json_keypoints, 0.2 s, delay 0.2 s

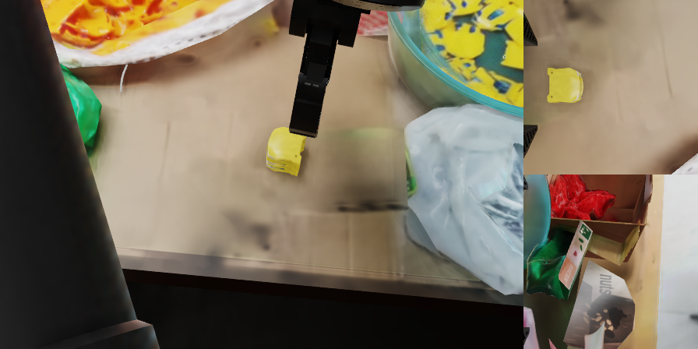R 486 -338 286, 94 26 -24, 27 -96 1, 108. L 462 94 105, 0 0 -100, 97 -25 -1, 69. Camera -10 199 702, 54 -7 -84, -4 -100 6
{"right": {"points": [373.8, -369.8, 314.9, 468.7, -277.0, 285.7, 503.4, -400.0, 287.3]}, "left": {"points": [462.6, 93.9, 224.5, 505.1, 83.3, 104.3, 419.1, 105.4, 104.7]}}

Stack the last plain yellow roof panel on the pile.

{"left": {"points": [461.5, 93.9, 223.2, 503.7, 83.1, 102.8, 417.4, 105.4, 103.5]}}
